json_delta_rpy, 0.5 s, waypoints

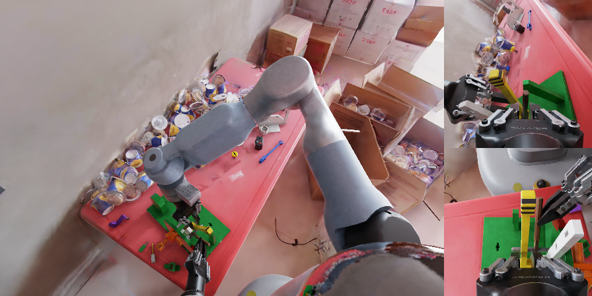R 387 -130 92, -26 4 -96, 12 99 1, 19. L 334 -98 110, 48 -77 -42, -58 8 -81, 18. Camera 149 61 906, 34 -50 -80, -82 -57 0

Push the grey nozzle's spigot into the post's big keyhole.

{"right": {"position": {"x": 10.0, "y": -1.8, "z": 34.2}, "rotation": {"roll": 0.2, "pitch": 0.0, "yaw": -0.3}}, "left": {"position": {"x": -21.1, "y": 26.4, "z": 15.4}, "rotation": {"roll": -0.1, "pitch": 1.0, "yaw": -0.1}, "grip": 0.19}}
